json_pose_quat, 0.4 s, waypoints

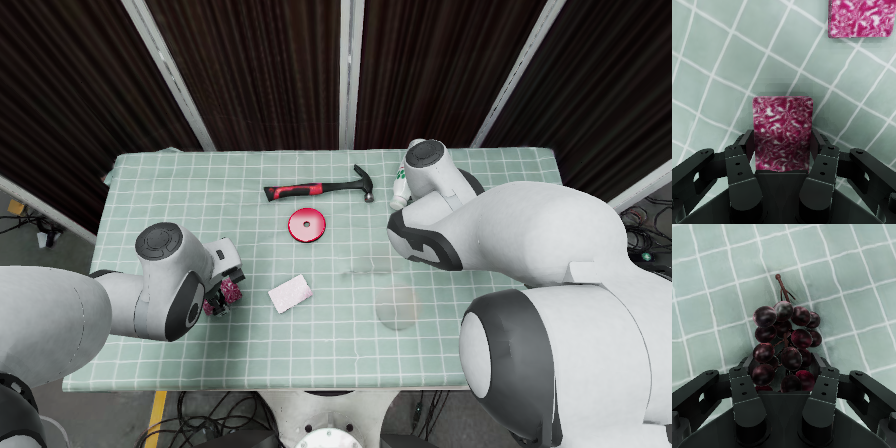R 566 -277 24, -6 -33 -94, -97 23 -1, 53. L 395 249 31, -1 0 -100, -85 -52 0, 55. Camera 192 -24 895, 41 1 -91, 3 -100 0
{"right": {"position": [0.566, -0.277, 0.024], "rotation": [0.131, 0.612, -0.772, 0.112], "gripper": 0.053}, "left": {"position": [0.395, 0.249, 0.031], "rotation": [0.000, 0.872, -0.489, -0.004], "gripper": 0.055}}

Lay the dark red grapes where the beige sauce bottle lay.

{"right": {"position": [0.566, -0.269, 0.054], "rotation": [0.138, 0.613, -0.771, 0.106]}, "left": {"position": [0.402, 0.248, 0.016], "rotation": [0.002, 0.870, -0.494, 0.001], "gripper": 0.045}}
